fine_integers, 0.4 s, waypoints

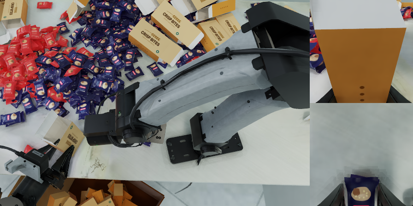R 75 -258 37, 32 -13 -94, -36 -93 1, 36. L 62 -33 46, 80 -57 -16, -58 -81 1, 41. Camera -127 -236 610, 42 -9 -90, -20 -98 0
7536,-25779,3704,29764,-5478,5240,3598,6163,-3318,4639,20256,-6415,17283,4110

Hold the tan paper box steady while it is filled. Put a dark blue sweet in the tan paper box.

7554,-25788,3704,29760,-5487,5239,2765,6170,-3330,4640,20254,-6417,17282,3484
